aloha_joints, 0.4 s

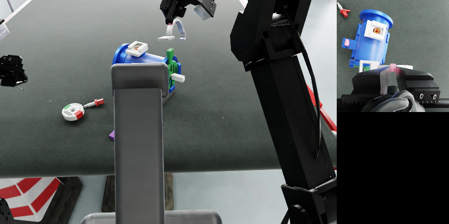R joints 22 134 151 -77 -1 128, 501 -41 250, 43 20 -88, 88 -31 36, 9. L joints 24 71 56 -41 23 31, 313 310 201, 62 -17 -77, 26 97 -1, 59. Camera -163 -18 507, 75 -2 -66, -3 -100 -1
[0.410, 1.241, 0.971, -0.717, 0.408, 0.539, 0.69, 0.388, 2.331, 2.636, -1.352, -0.015, 2.234, 0.10]

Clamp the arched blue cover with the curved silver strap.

[0.410, 1.241, 0.971, -0.717, 0.408, 0.539, 0.70, 0.439, 2.290, 2.470, -1.185, -0.092, 2.460, 0.00]
